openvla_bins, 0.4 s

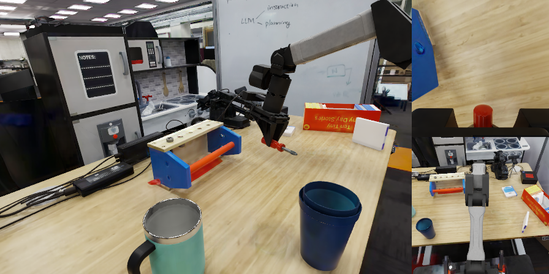R 205 17 695, -20 90 38, 85 -3 52, 21. Camera 342, -5 -93 -36

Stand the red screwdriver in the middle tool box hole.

128 130 128 127 128 128 0
